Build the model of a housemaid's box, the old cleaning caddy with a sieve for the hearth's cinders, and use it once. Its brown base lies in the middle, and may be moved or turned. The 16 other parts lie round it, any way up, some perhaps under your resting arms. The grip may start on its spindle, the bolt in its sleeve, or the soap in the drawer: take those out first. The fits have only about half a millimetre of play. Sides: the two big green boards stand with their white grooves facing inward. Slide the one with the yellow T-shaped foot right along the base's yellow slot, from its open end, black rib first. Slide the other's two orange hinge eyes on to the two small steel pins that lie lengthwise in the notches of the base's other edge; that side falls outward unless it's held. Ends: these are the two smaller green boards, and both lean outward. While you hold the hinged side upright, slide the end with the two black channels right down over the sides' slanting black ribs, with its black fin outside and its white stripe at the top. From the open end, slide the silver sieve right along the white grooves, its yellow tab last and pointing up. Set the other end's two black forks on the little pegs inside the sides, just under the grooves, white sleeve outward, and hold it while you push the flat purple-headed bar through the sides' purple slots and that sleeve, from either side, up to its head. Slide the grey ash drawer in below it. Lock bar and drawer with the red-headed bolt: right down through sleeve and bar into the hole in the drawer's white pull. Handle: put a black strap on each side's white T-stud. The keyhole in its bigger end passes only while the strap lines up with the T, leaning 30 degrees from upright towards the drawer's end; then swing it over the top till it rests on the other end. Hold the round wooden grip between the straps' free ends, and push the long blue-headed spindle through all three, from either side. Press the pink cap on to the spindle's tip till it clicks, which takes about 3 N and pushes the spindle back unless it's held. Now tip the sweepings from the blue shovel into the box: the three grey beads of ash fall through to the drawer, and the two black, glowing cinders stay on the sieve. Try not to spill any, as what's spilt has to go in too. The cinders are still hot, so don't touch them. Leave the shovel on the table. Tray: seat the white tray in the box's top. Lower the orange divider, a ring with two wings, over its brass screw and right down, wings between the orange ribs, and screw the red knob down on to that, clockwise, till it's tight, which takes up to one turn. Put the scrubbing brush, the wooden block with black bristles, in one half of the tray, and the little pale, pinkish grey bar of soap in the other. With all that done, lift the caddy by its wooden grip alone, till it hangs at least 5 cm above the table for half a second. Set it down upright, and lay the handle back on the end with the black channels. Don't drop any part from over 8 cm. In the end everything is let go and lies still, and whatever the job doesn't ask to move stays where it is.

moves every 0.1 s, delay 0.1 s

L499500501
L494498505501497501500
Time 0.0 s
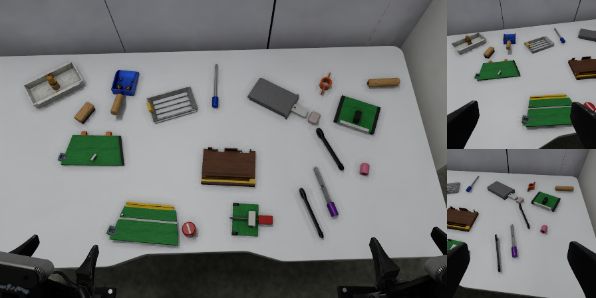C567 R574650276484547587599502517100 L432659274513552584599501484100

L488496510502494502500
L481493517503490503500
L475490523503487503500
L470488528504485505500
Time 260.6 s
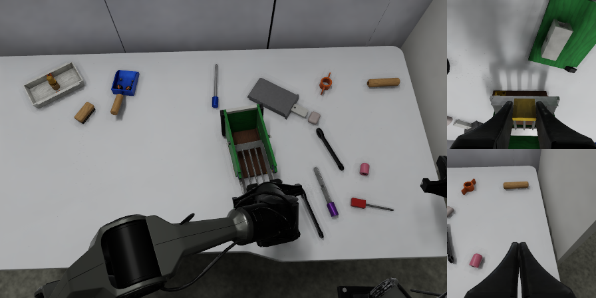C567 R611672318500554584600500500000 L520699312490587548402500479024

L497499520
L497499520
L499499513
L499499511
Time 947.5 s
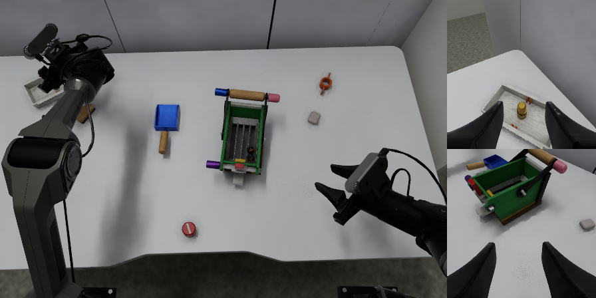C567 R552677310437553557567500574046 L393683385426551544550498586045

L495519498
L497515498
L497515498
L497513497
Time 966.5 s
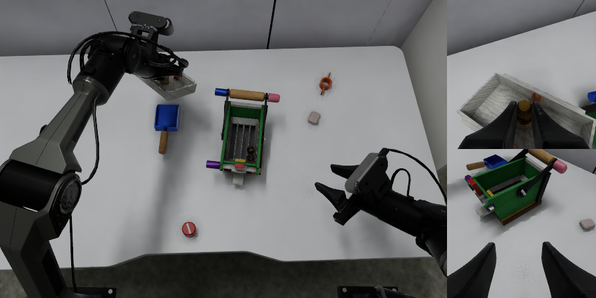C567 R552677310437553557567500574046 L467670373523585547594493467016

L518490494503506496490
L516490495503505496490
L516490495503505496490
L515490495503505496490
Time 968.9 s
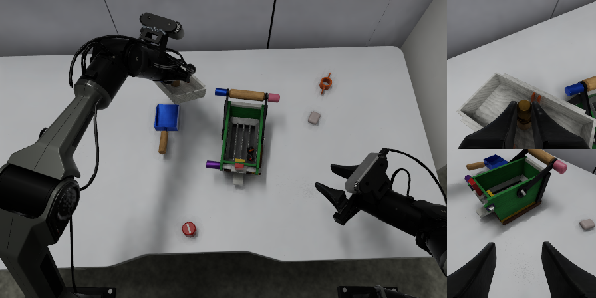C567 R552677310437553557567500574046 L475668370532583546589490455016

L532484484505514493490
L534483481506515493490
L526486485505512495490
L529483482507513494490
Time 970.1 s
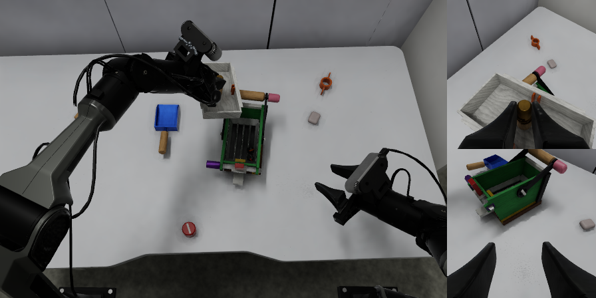C567 R552677310437553557567500574046 L499655354563567539559491420015

L521481482511508494490
L520481481513508495490
L508492493513500500490
L495504506510492504490
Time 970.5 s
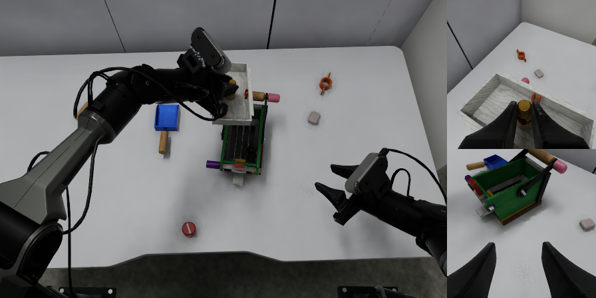C567 R552677310437553557567500574046 L505650349570560540550498414015

L482513521507484506490
L475518528507481507490
L474514531509481506490
L475511532511482504490
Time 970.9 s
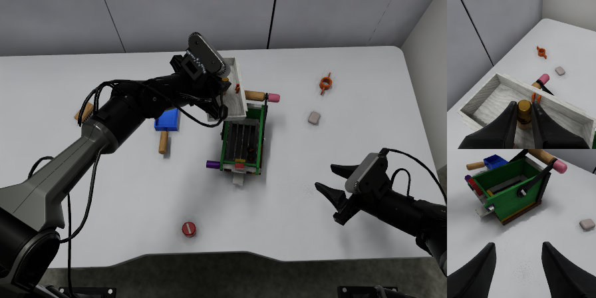C567 R552677310437553557567500574046 L500654354558561555562511422016

L482506531514485501490
L488502530516488498490
L504499520516497493490
L517498509516505490490
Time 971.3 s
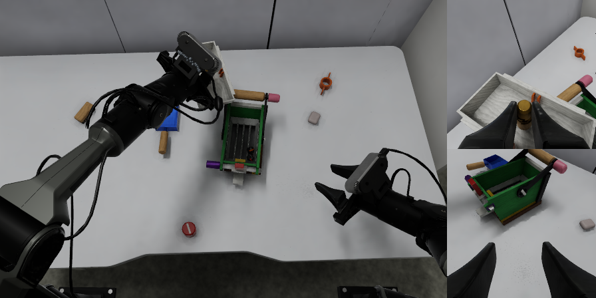C567 R552677310437553557567500574046 L493656364546553571573523436016

L523500499512509490490
L523503492505511491490
L528508483500516492490
L530514475496519493490
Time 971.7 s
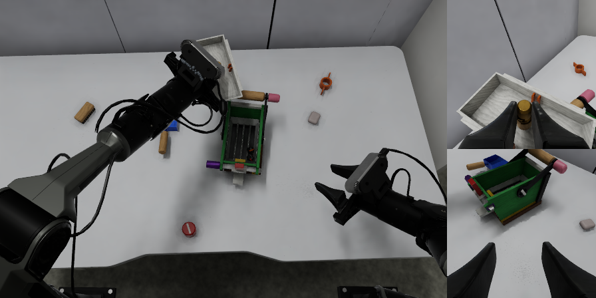C567 R552677310437553557567500574046 L498657365555540574570525434015

L531521469492520494490
L521517476493514496490
L517520474491513497490
L515523471489513498490
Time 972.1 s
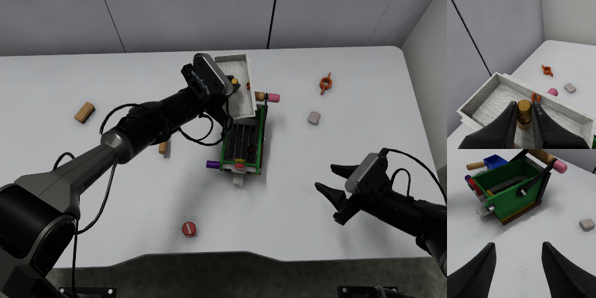C567 R552677310437553557567500574046 L507662357569540560558518421016

L512519476490511498490
L509520476489510500490
L507520477489509501490
L506520477489508501490
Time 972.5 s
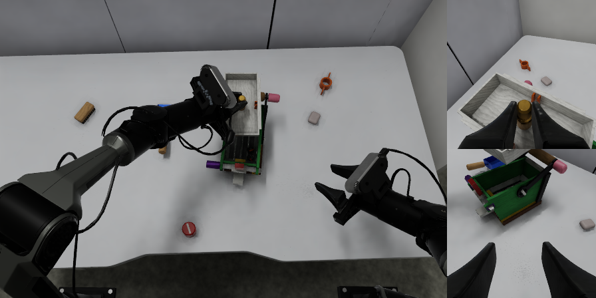C567 R552677310437553557567500574046 L510667349576545547548510413016

L504517482491506500490
L503517486493504500490
L502516490495503500490
L501516492496502500490
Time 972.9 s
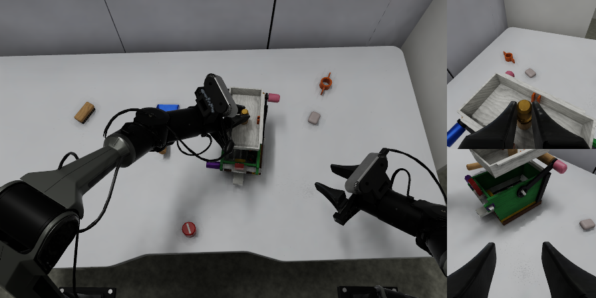C567 R552677310437553557567500574046 L512672344578549538542504409016

L501514493497502500490
L501510495497501500490
L501509497
L501509498
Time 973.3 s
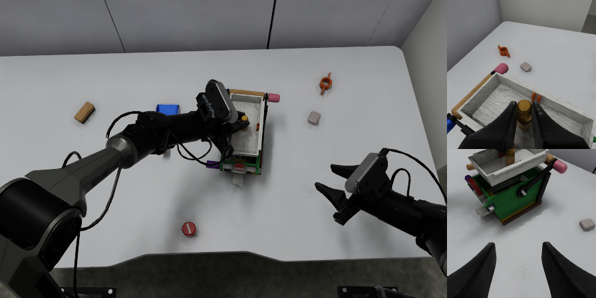C567 R552677310437553557567500574046 L512675343578551536540503408016

L500511498
L500511498
L500507498
L501504498
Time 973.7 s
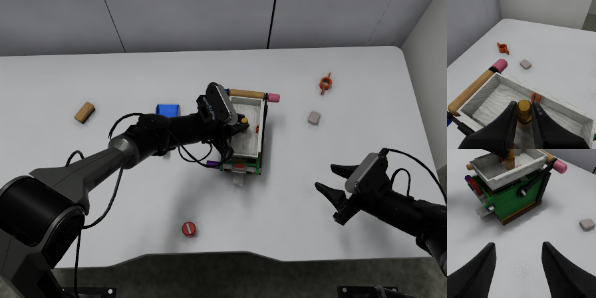C567 R552677310437553557567500574046 L512678343578551535540502408016

L501502498
L501502498
L501502498
L501502498
L501502498
L500502499
L500502499
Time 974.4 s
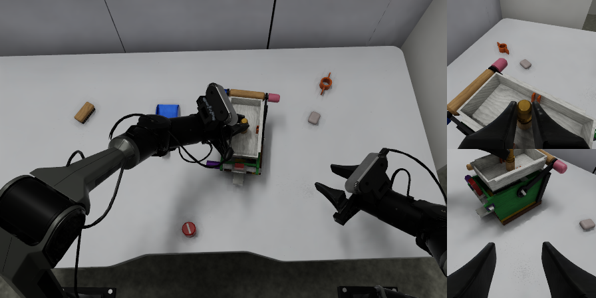C567 R552677310437553557567500574046 L512678343578551535540502408016

L500502499
hold
hold
L500502499
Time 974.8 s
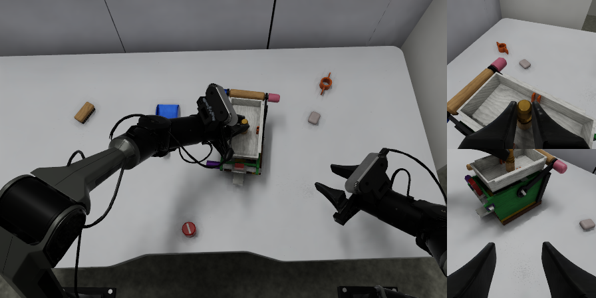C567 R552677310437553557567500574046 L512678342579551535540501408016

L500503499
L500504499
L500504500
L500504500
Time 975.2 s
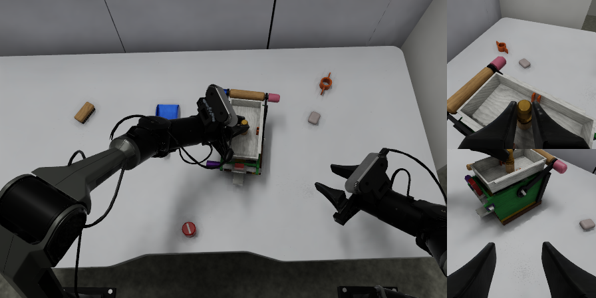C567 R552677310437553557567500574046 L512679342579551535540501408016

L500503500
L500503500
L500504500
L500504500
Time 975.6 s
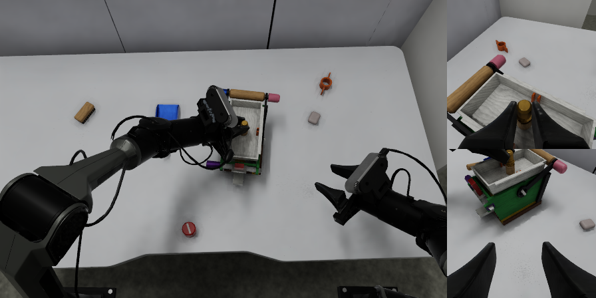C567 R552677310437553557567500574046 L512680342579551535540501408016

L500504500
L500503500
L500504500499501500490
L500505500
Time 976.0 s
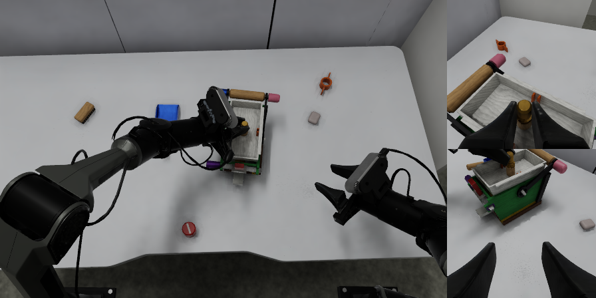C567 R552677310437553557567500574046 L512681342579551535540501408016

L500505500
L500503500
hold
hold
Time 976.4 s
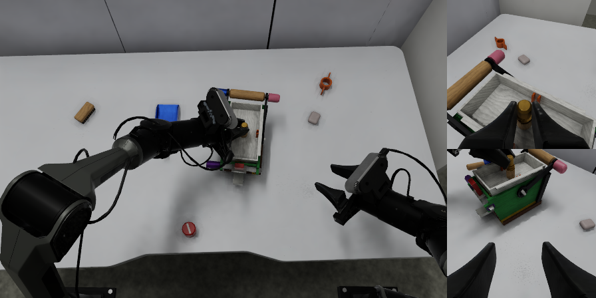C567 R552677310437553557567500574046 L512682342579551534540500408016

hold
hold
hold
hold
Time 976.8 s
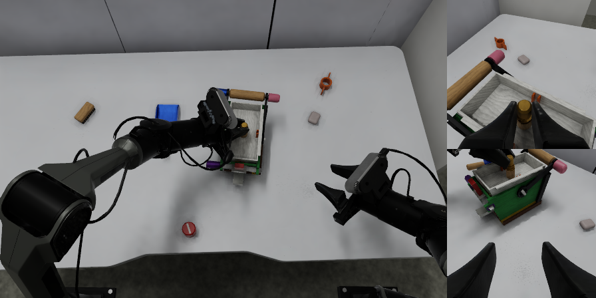C567 R552677310437553557567500574046 L512682342579551534540500408016

hold
L500502500
L500505500
L500507500501500500490
L501509500
L501509500
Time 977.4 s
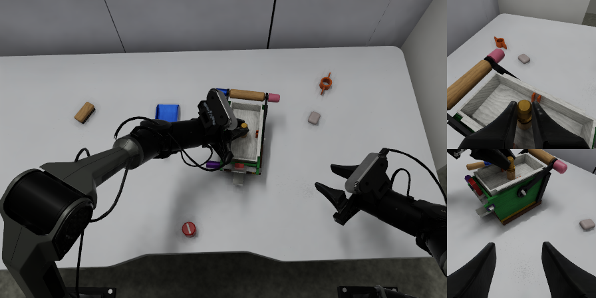C567 R552677310437553557567500574046 L512684343579551534539501408016

L501510499500500499490
L501507499
L500506499
L500506499
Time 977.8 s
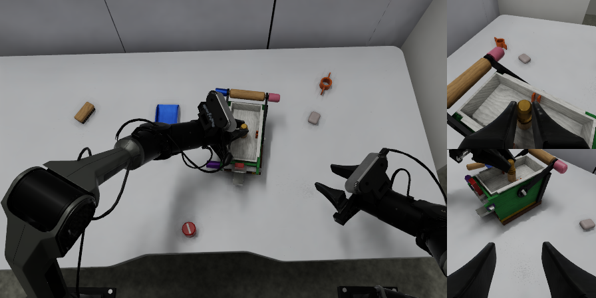C567 R552677310437553557567500574046 L512685343580550534538502408016

L500505499
L500505499
L500505499
L500505499
L500505499
L500505499
L500505499
L500505499
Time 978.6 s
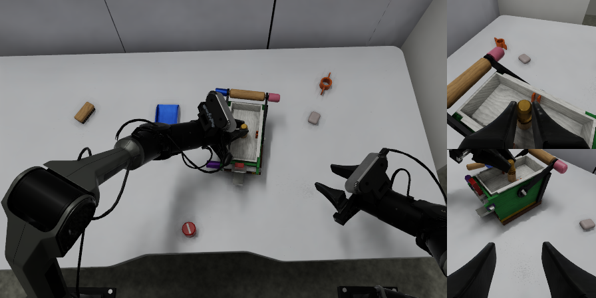C567 R552677310437553557567500574046 L512685343580550534538502408016

L500505500
L500505499
L499504499
L499504499
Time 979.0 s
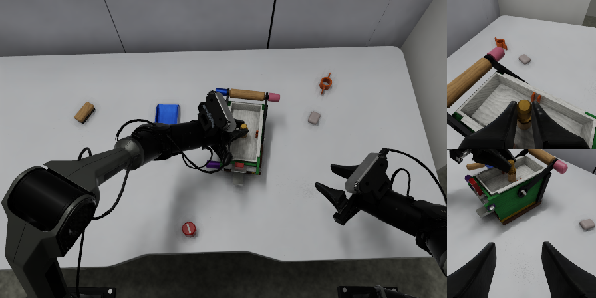C567 R552677310437553557567500574046 L512685343580549534539502408016

L500507500
L500509500498500501490
L500509500
L499508500
L499507500
L499506500
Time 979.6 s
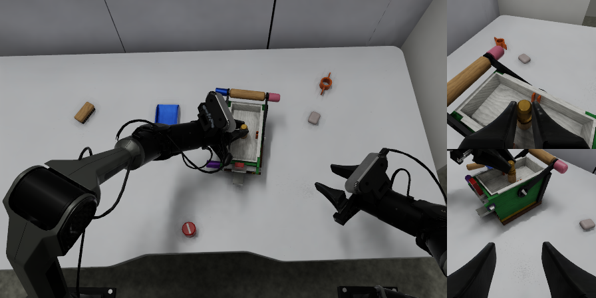C567 R552677310437553557567500574046 L512686343580549534539501408016

L499506500
L499506500
L500506500
L500506500
L499506500
L499506500
L500506500
L500506500
L499506500
L500503500499500502528
L500500500499500502528
L500500500499500502522
L501496501
L496491499
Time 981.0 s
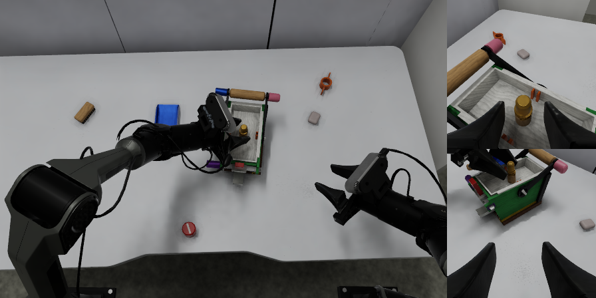C567 R552677310437553557567500574046 L512688342579551533539499408042

L491488498
L488486497
L490488497
L491490496
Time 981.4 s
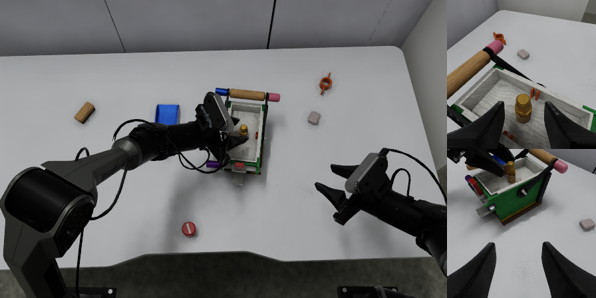C567 R552677310437553557567500574046 L510686342579552533539500408043

L492491495
L491490495
L491489495
L491489495
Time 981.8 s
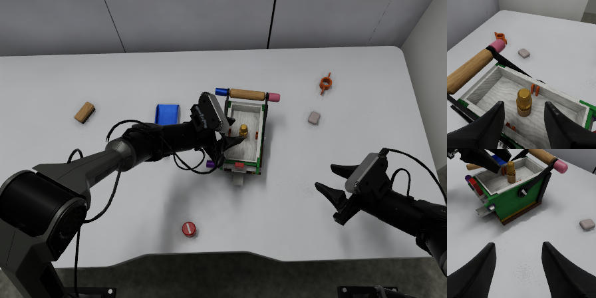C567 R552677310437553557567500574046 L508685341579552533539500408043

L492490495
L494492496
L496494498
L498495498
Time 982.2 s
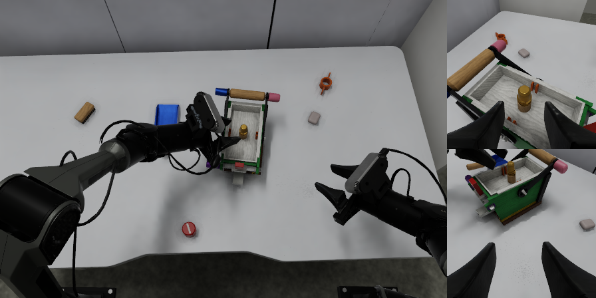C567 R552677310437553557567500574046 L506683340579552533539500408043

L499495498
L499495498
L499495498
L499495498
L499495498
L499497499
L499498500
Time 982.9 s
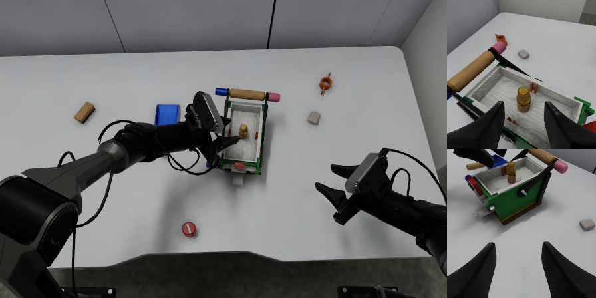C567 R552677310437553557567500574046 L506682340579551533538500408043

hold
hold
hold
hold
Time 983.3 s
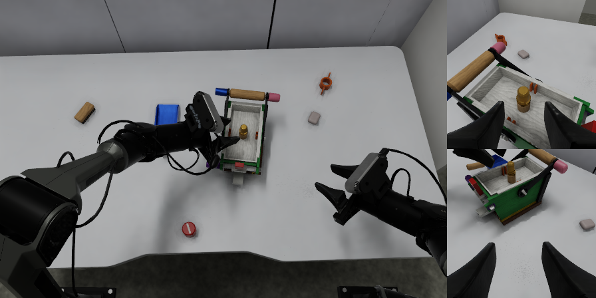C567 R552677310437553557567500574046 L505682340579551533538500408043

R507497514501504499510
R513493527502508498510
R518490539503511497505
R514493530502508498500
R514494530502509499500
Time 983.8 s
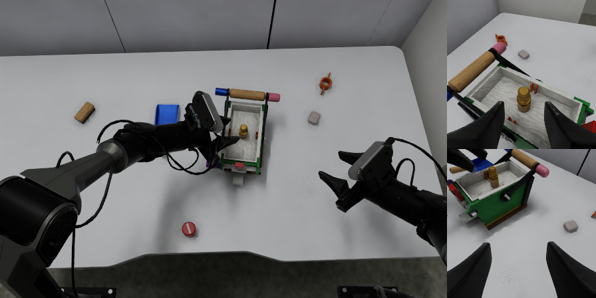C567 R556675318443553563572497569056 L505682340579551533538500408043

R515493533502509499500
R519491540503512498500
R514494530502508498500
R514494530502509498500
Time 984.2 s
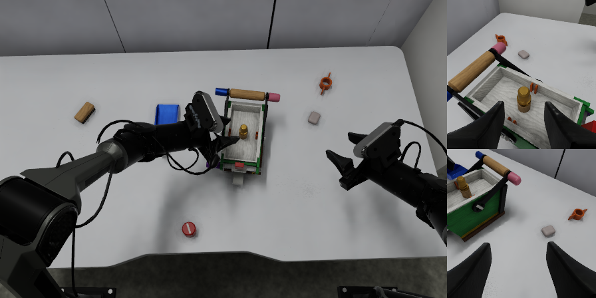C567 R561672328451552569579494561056 L505682340579551533538500408043

R516494533502510498500
R519492540502512498500
R514495529502509498500
R514495529501509498500
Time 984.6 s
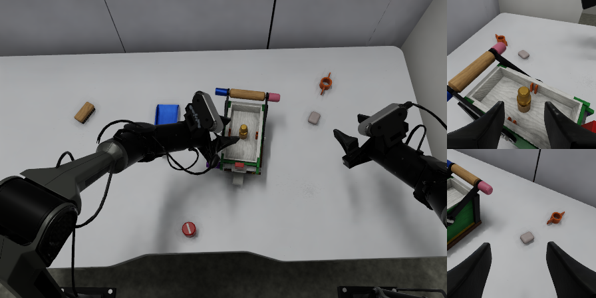C567 R566670338460552576585492551056 L505682340579551533538500408043

R516495533501510498500
R520494540501513499500
R514496529501510499500
R514498529500511500500
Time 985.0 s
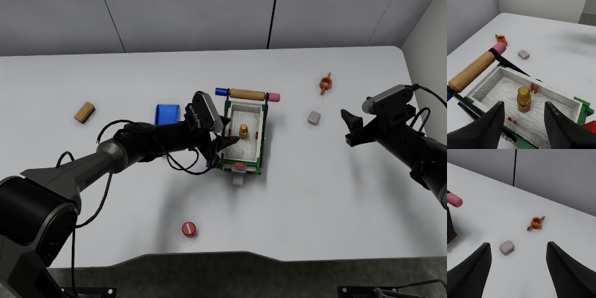C567 R571669348470551580591489541056 L505682340579551533538500408043

R515498533500512499500
R518498539500514499500
R519500541499516500500
R519502542498518500500
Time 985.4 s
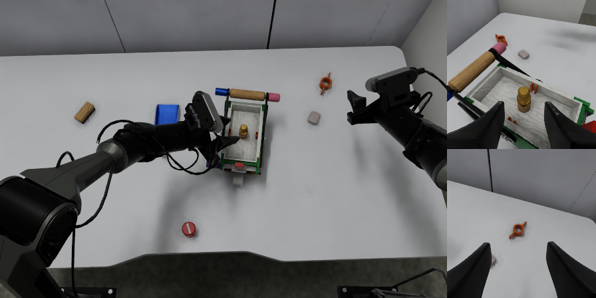C567 R576668359481551584595489528056 L505682340579551533538500408043

R515503535497515500500
R514507534496517501500
R513511536495518502500
R509509527496514502500
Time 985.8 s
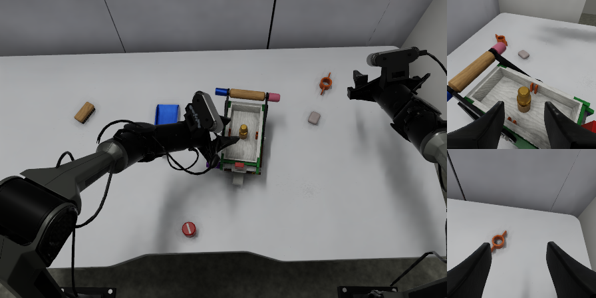C567 R582670371497554584599490510056 L505682340579551533538500408043

R506514525494515503500
R503517526493517504500
R499525527490519506500
R495530524488519506500
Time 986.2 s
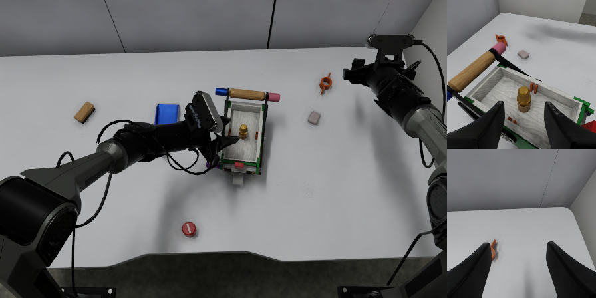C567 R584674381510559580600494492056 L505682340579551533538500408043

R488535517486518506500
R483538513485517507500
R478538507484514507500
R476535502485512507500
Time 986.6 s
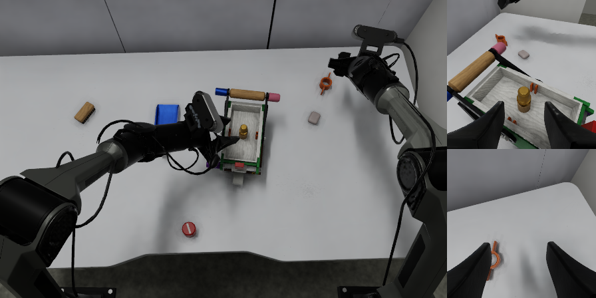C567 R581686387520571567596499472056 L505682340579551533538500408043

R478529499487509506500
R481523498490506504500
R483518497492504503500
R485514497493503502500
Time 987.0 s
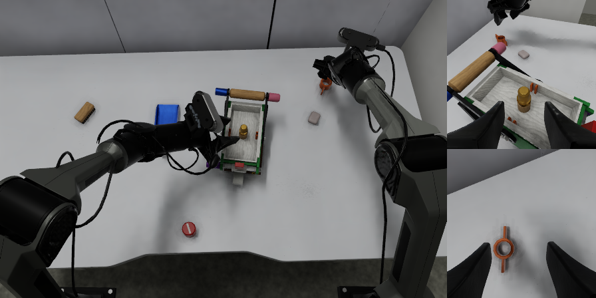C567 R575695387522581554592501461056 L505682340579551533538500408043

R487512497494502502500
R488510498495501502500
R490508498496501501500
R490507499496500501500
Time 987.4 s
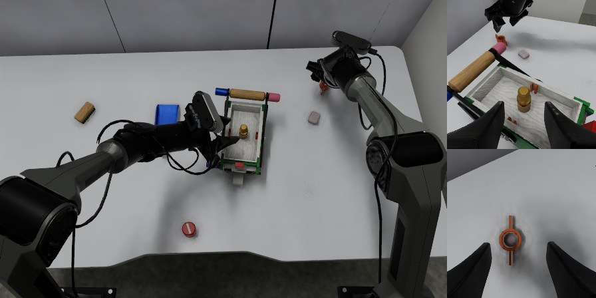C567 R572699386521585549591501458056 L505682340579551533538500408043

R490507499497500501500
R491507498497500501500
R492505498
R494503499
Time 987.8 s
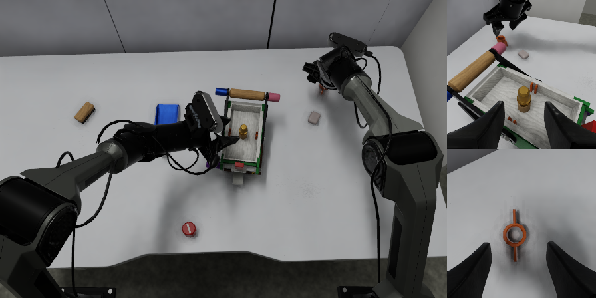C567 R570701385521586546590501457056 L505682340579551533538500408043

R496501500
R497500501
R497501500
R497501500
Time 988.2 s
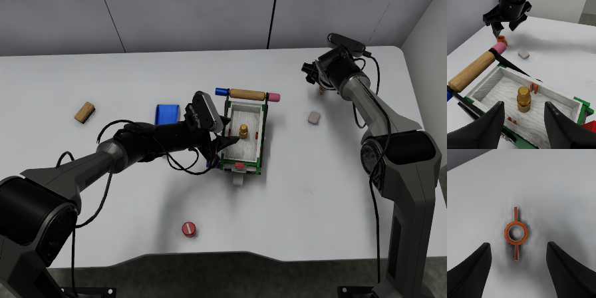C567 R569701385520587545590501457056 L505682340579551533538500408043

R497501500
R497501500
R497501500
R497501500
R497501500
R497500500
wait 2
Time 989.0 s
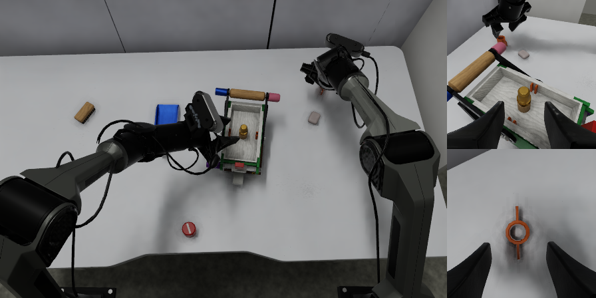C567 R568701385521587545590501457056 L505682340579551533538500408043

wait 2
R502507504
R504513508
R506517509
R506512507
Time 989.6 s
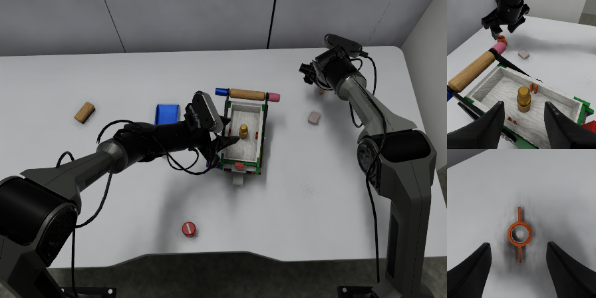C567 R568704386521587544591500458056 L505682340579551533538500408043

R505508507
R506506509503500500500
R506506509
R506507508
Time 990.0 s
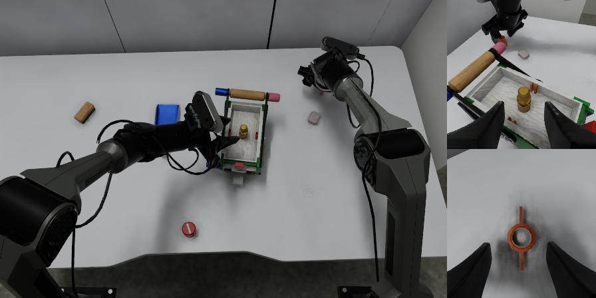C567 R568708387520587544591500458056 L505682340579551533538500408043

R507506508
R507505509
R508505509
R507502507
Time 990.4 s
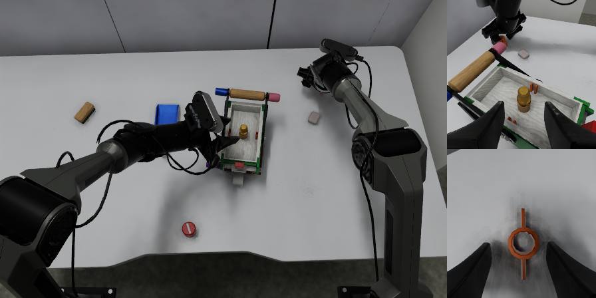C567 R568711389520587544591500458056 L505682340579551533538500408043

R506500505
R506498505
R506498505
R506498505
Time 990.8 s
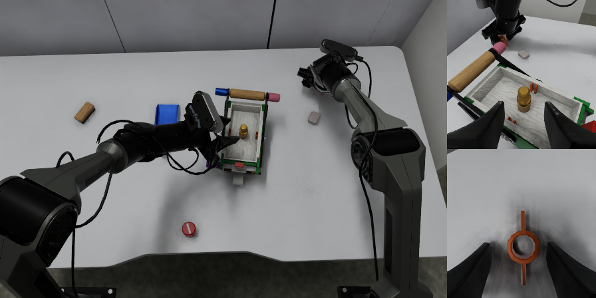C567 R569711389520587544591500458056 L505682340579551533538500408043

R505498504
R505498504
R505498504
R505498504
R505498504
R505498503
R504499502
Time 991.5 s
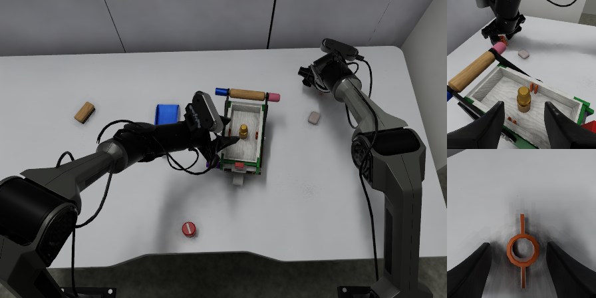C567 R569711390520587545591501458056 L505682340579551533538500408043

R502499501
hold
hold
R501500500500500500460
